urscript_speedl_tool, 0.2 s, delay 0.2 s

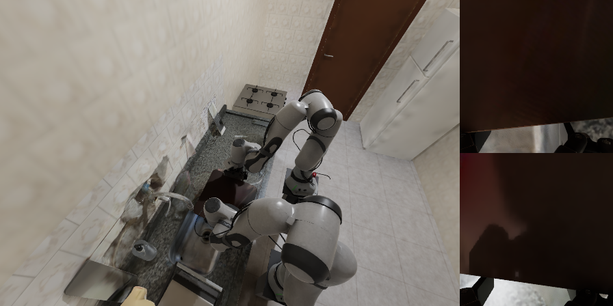R 54 1060 648, -1 100 -6, -94 1 33, 83. L -60 1065 329, 3 100 5, 94 -1 -35, 80. Camera 1150, 1 77 64, 100 -1 0

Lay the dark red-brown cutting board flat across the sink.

speedl(in_tool([0.059, -0.012, 0.018, 0.06, 0.00, 0.01]), a=5) # right
rq_move(16) # right
speedl(in_tool([-0.066, 0.015, 0.011, -0.08, 0.00, 0.00]), a=5) # left
rq_move(24) # left
